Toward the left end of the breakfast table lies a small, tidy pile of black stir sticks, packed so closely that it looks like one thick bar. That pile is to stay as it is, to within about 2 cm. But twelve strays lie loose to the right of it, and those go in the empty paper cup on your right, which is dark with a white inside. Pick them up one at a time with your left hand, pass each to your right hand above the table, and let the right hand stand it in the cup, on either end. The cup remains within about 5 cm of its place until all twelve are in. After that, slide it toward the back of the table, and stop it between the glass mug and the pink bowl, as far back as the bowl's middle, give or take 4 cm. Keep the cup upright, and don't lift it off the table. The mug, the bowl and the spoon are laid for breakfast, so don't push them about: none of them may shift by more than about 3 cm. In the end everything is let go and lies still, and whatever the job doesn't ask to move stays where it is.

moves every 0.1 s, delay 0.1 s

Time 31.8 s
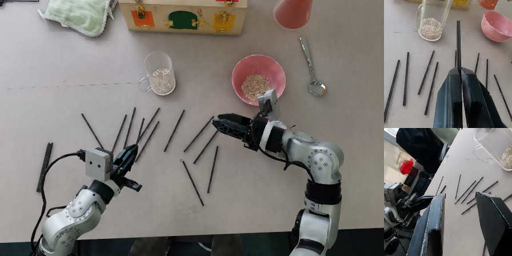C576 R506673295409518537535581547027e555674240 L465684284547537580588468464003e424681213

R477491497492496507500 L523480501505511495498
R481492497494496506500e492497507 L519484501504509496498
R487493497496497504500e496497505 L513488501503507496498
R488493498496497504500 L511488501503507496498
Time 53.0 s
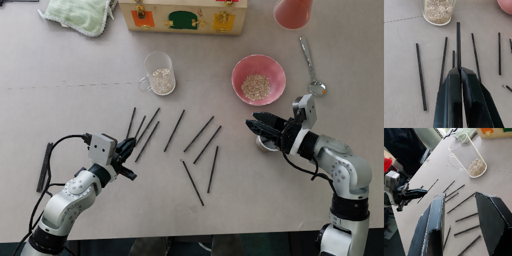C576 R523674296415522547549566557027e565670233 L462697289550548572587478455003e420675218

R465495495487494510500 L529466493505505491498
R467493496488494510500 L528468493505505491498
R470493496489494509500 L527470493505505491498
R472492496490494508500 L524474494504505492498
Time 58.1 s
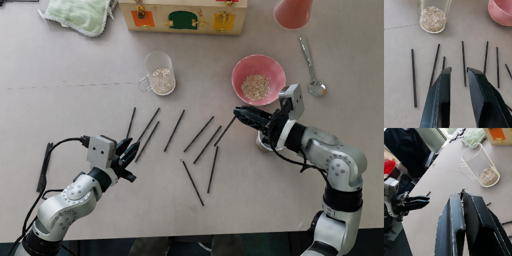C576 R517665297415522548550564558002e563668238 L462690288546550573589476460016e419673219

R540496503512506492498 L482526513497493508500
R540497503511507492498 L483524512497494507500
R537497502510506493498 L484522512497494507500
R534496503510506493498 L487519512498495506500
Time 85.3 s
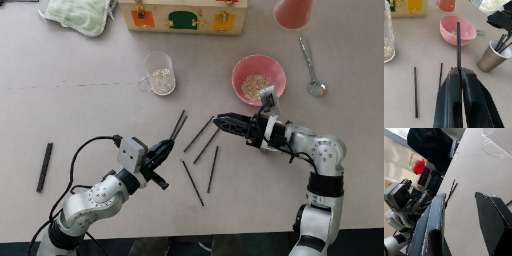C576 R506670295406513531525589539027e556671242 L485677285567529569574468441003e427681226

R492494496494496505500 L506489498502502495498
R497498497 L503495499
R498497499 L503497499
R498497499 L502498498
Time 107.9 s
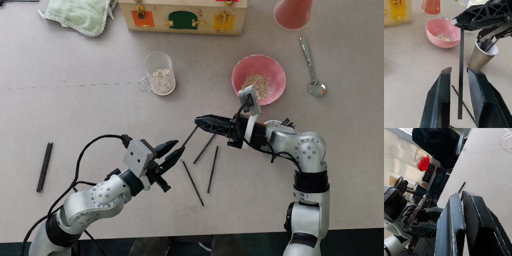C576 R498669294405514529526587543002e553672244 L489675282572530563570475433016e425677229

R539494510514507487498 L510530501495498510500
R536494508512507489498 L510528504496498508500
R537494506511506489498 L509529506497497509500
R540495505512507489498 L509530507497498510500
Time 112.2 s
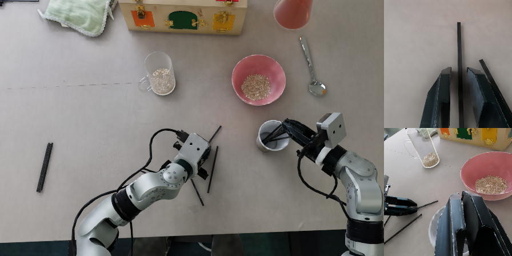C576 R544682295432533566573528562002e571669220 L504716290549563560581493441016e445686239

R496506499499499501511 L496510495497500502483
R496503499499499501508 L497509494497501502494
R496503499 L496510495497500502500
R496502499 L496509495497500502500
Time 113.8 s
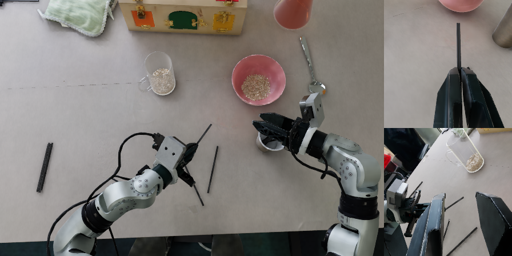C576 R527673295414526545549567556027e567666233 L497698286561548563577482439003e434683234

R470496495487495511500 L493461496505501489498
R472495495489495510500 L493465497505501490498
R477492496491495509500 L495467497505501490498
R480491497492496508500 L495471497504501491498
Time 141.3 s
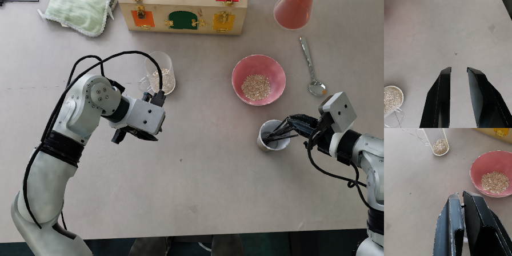C576 R543667293433554551571526565003e574651228 L478672286554581478463499407016e438633253

R510496503499503497497
R508495502
R505494502
R504493502
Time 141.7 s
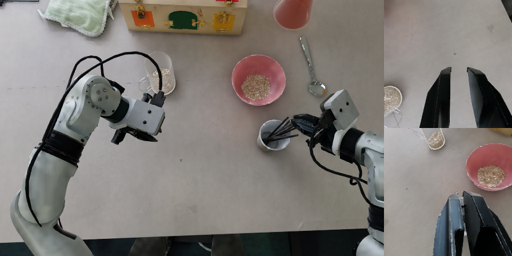C576 R545668293436558550573526564003e573649229 L478672286554581478463499407016e439632252

R504493503
R504492503503501501497
R503493502
R501495501
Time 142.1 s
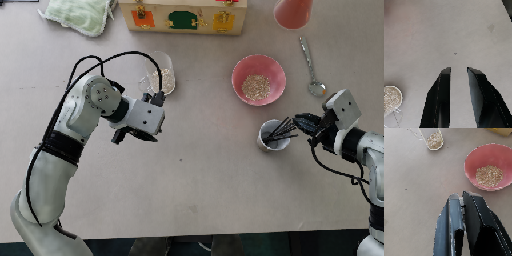C576 R546667294436558551573526563003e573649229 L478672286554581478463499407016e439632252

R501497501
R500499500
hold
hold
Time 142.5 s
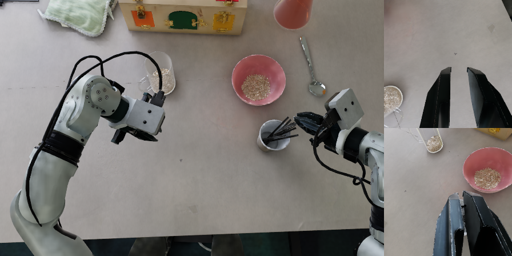C576 R546666294436557552573525563003e574649229 L478672286554581478463499407016e439632252

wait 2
R499510500
R497519500
R494528500
R491530500
R491530500
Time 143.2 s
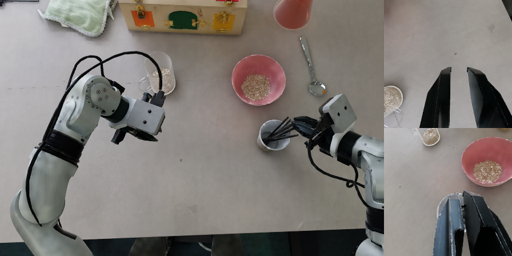C576 R546674293437558552574525562003e574653227 L478672286554581478463499407016e439632252

R491527501
R493521501
R495516501
R497509501501500499514
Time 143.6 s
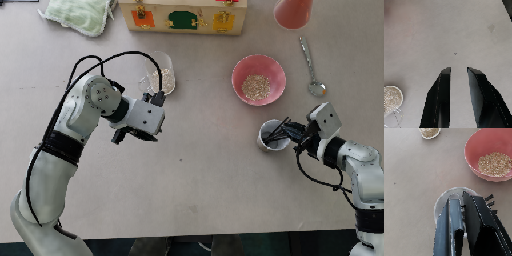C576 R544683293436557552573526563003e574658226 L478672286554581478463499407016e439632252

R498505500500499500510
R498503500500499500507
R499502500
R498501500
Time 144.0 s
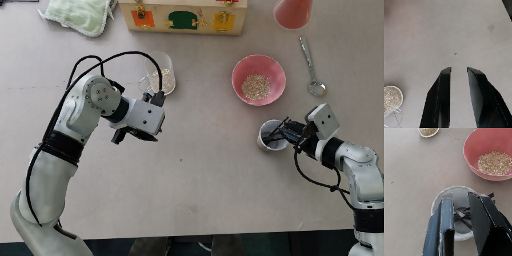C576 R544685294436556552573525563013e573659225 L478672286554581478463499407016e439632252

R498502499
R505494496502498500500
R511487493505496500500
R523482487508494501500
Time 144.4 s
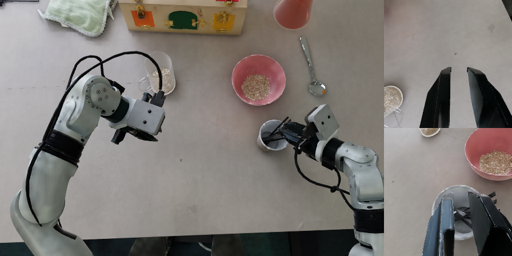C576 R544684293435556551572525564013e574658225 L478672286554581478463499407016e439632252

R529480485509493501500
R527483487508494501500
R522499489509494501531
R519517488509494501531
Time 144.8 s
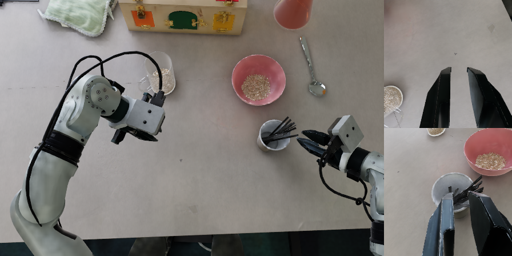C576 R553680287431552551567520571019e576656219 L478672286554581478463499407016e439632252

R519525488509495501519
R511529493509494500500
R505534497509494500500
R500539498507494499500
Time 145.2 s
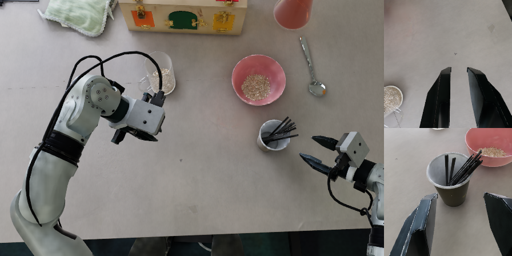C576 R557689284427545551562514577043e575662217 L478672286554581478463499407016e439632252

R496540499506495499500
R494535500505495499500
R493531501504495499500
R495526500503496498500
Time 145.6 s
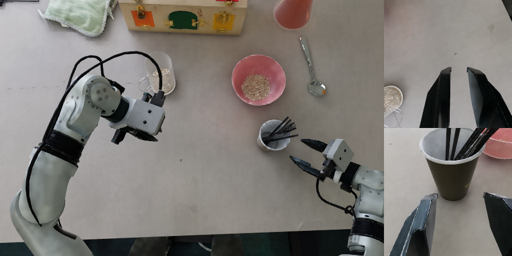C576 R555702284423541550557508582043e571670221 L478672286554581478463499407016e439632252

R496520499502497499500
R496516499502497499500
R495513500502497499500
R495512500501497499500
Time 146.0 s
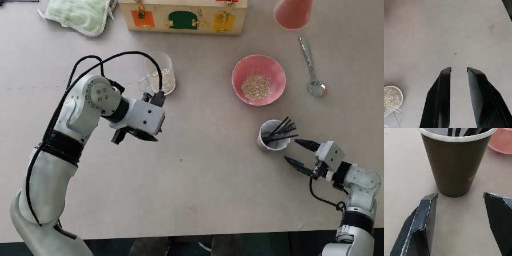C576 R553707285422539549555504584043e567674225 L478672286554581478463499407016e439632252

R495510499501497500500
R495510499
R495510499501497500500
R495510499501497499500
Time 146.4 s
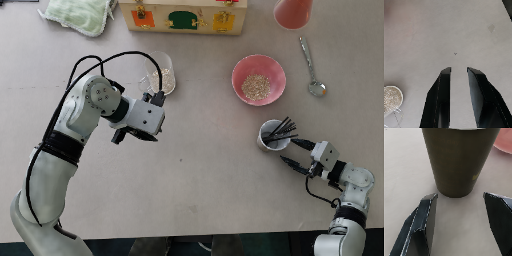C576 R552710286421537548553502585043e564675229 L478672286554581478463499407016e439632252

R497509498
R500507496
R500504497
R499502498
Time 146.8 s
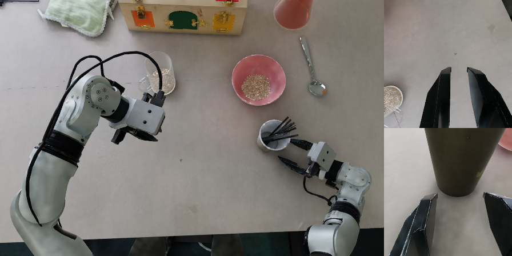C576 R551712286420538547551501586043e561675233 L478672286554581478463499407016e439632252

R498501499
R498501500
hold
hold
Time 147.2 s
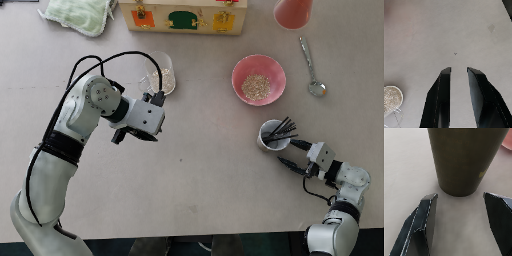C576 R551712286420538547551501586043e561675234 L478672286554581478463499407016e439632252

hold
hold
hold
hold
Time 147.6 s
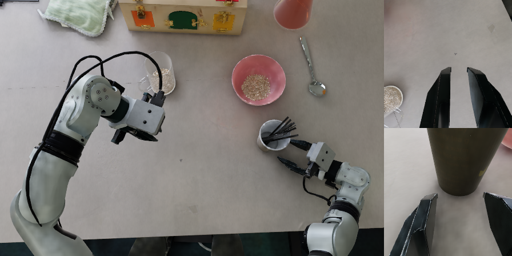C576 R551712286420538547551501586043e561675234 L478672286554581478463499407016e439632252

R495500502
R490500505
R486500507
R487498508
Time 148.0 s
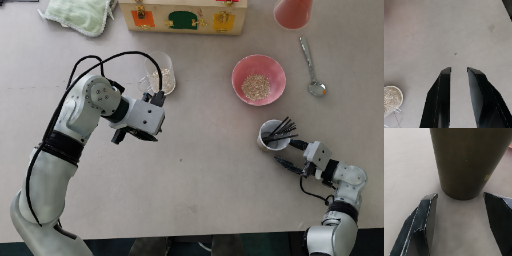C576 R548713286419538545549502587043e561676232 L478672286554581478463499407016e439632252

R487498507501503500500
R487499504501506500500
R481498504501511500500
R476495507501515500500
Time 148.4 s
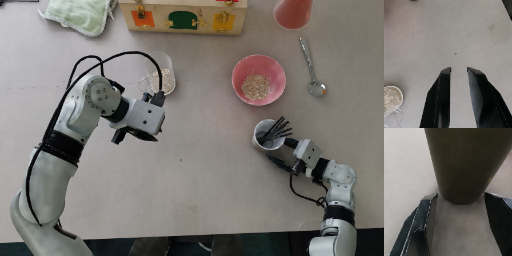C576 R544714288422539549553502585043e563678227 L478672286554581478463499407016e439632252

R469492511502518501500
R465492514502520501500
R464493517502522501500
R463495517501522501500
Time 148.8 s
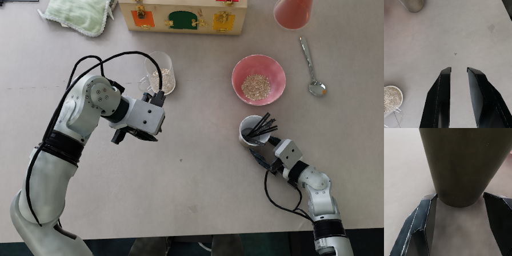C576 R533714291434539564570501572043e564681219 L478672286554581478463499407016e439632252

R466496519501522500500
R468498520500521499500
R470498523500520498500
R471499524500520498500
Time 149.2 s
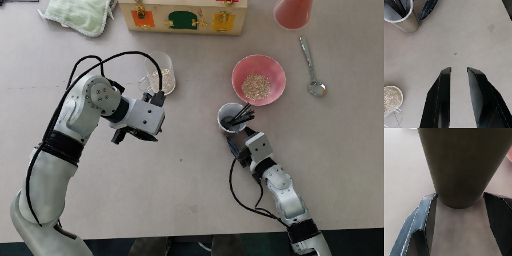C576 R520713298451538579585502552043e557686220 L478672286554581478463499407016e439632252

R474501526500516498500
R478502527500513498500
R482503529500511497500
R485503526499510498500
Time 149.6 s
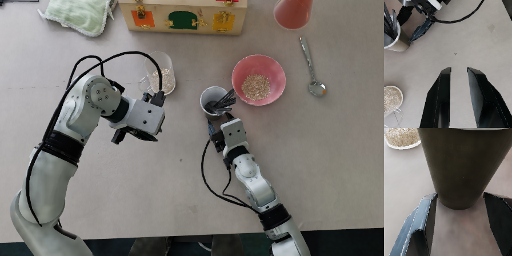C576 R510712308466538586593502536043e546689228 L478672286554581478463499407016e439632252

R490503520500508498500
R493502517500507499500
R494499516501506499500
R495498516501505500500
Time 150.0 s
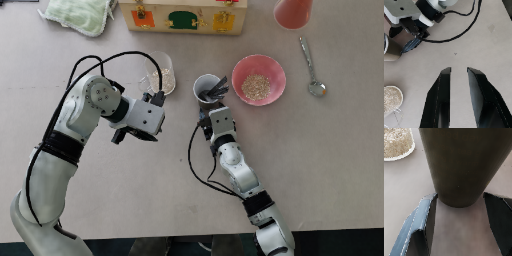C576 R506714315474540588596500528043e538687235 L478672286554581478463499407016e439632252

R496498513501504500500
R497497509501503500500
R497497508
R497496508502502500500
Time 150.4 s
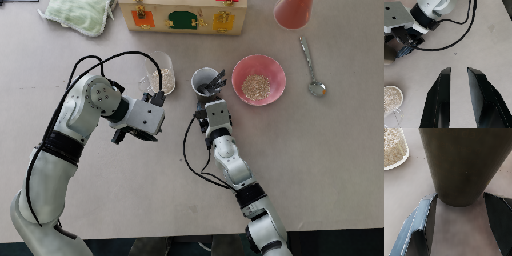C576 R505714319478540589597500524043e534685238 L478672286554581478463499407016e439632252

R496496509
R495495509502502500500
R496495509
R497496506
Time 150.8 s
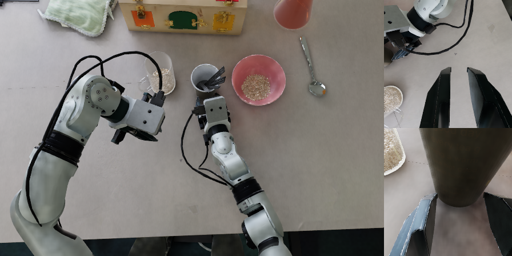C576 R504714322480540589598500522043e532684240 L478672286554581478463499407016e439632252

R498496503
R497495501
R496494502
R496494501
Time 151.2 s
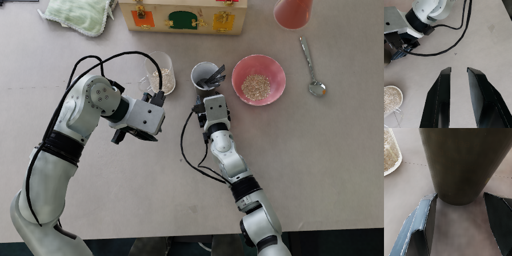C576 R505714323481540590598500521043e531683241 L478672286554581478463499407016e439632252

R496495501
R496495501
R499497501
R499497501
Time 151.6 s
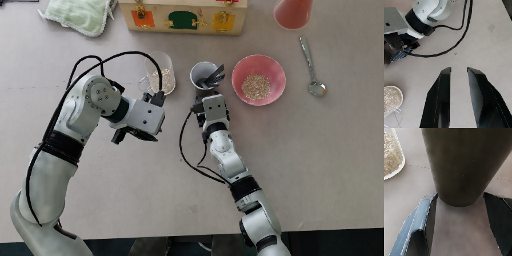C576 R504714323481539590598500521043e531683241 L478672286554581478463499407016e439632252

R499498501
hold
hold
hold
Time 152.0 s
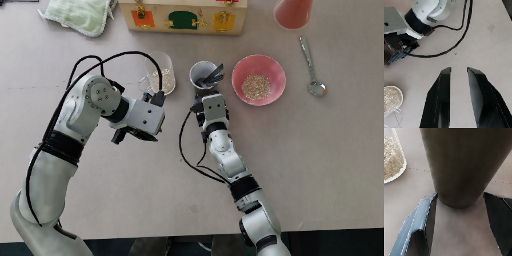C576 R504713323480539590598500521043e531683241 L478672286554581478463499407016e439632252

hold
R504497486500501500521
R507493472500501500522
R505488467500499501513
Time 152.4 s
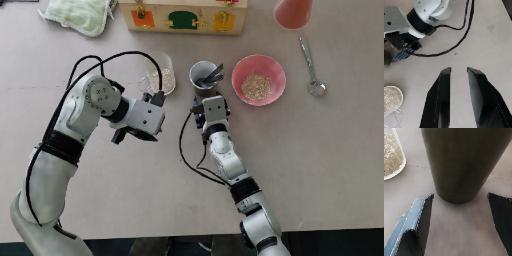C576 R505713320482539590598500520057e532684239 L478672286554581478463499407016e439632252

R504470465
R504458460
R502467470
R499483484
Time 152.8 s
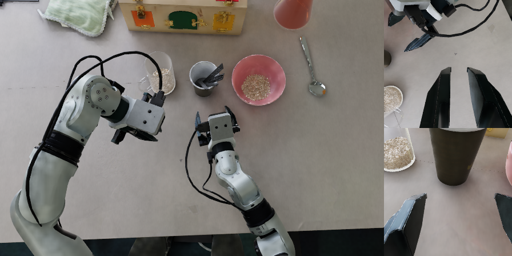C576 R507704308481538591598499520064e539690230 L478672286554581478463499407016e439632252

R500498496
R501503497
R502504498
R501503498
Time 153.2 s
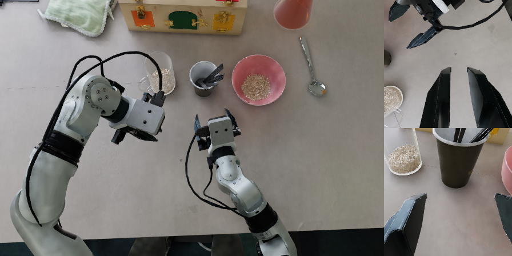C576 R506701306480538591598499521064e540690229 L478672286554581478463499407016e439632252

R501503498
R501502499
hold
hold
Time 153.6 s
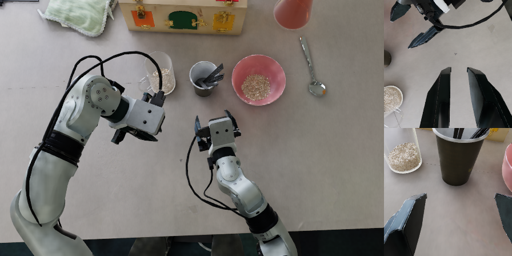C576 R507701306480538590598500521064e540690229 L478672286554581478463499407016e439632252

hold
hold
hold
hold
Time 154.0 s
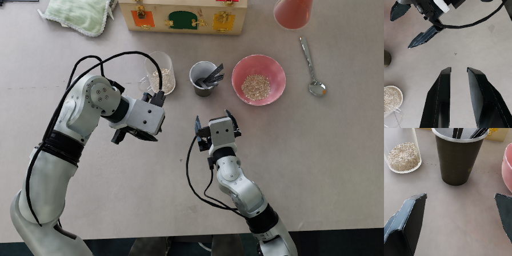C576 R507701306480539590598500521064e540690229 L478672286554581478463499407016e439632252

hold
hold
hold
hold
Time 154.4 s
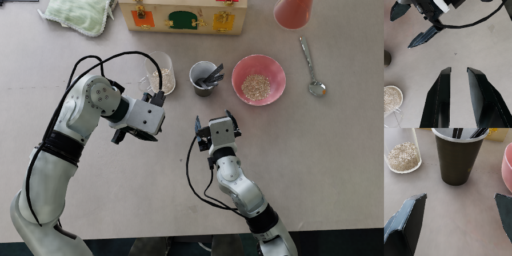C576 R507701306480539590598500521064e540690229 L478672286554581478463499407016e439632252

hold
hold
hold
hold
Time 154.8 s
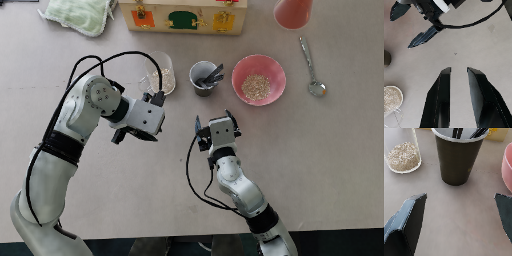C576 R507701306480539590598500521064e540690229 L478672286554581478463499407016e439632252

done
